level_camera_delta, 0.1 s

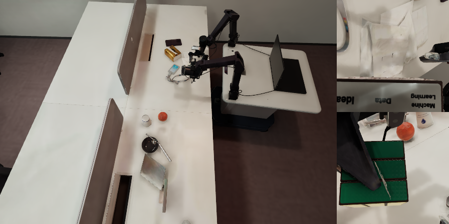R 217 1087 1007, -42 18 -89, -83 33 45, 87. L 198 1089 943, -4 65 76, 1 -76 65, 57. Camera 1258, 0 89 45, 100 0 0

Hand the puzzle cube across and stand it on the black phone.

R500499499500500500501 L502498502501501500459
